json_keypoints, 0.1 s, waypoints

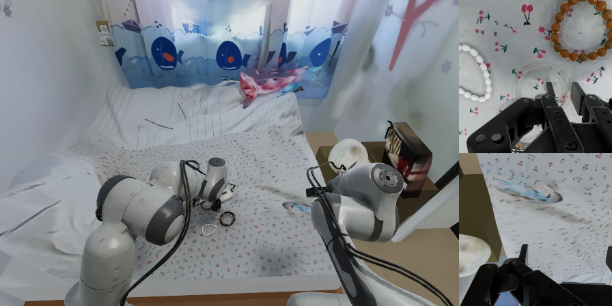R 354 -356 383, 47 1 -88, 1 100 2, 87. L 502 31 42, -3 1 -100, 97 -24 -3, 25. Camera -115 -17 1072, 70 -1 -71, 0 -100 1
{"right": {"points": [297.6, -357.5, 489.3, 353.7, -409.4, 382.4, 354.7, -302.4, 384.5]}, "left": {"points": [505.2, 29.8, 162.4, 523.9, 25.8, 41.9, 480.2, 36.7, 43.1]}}

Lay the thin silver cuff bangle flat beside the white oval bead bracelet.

{"left": {"points": [510.7, 27.4, 157.1, 528.8, 18.9, 36.7, 485.7, 30.2, 37.7]}}
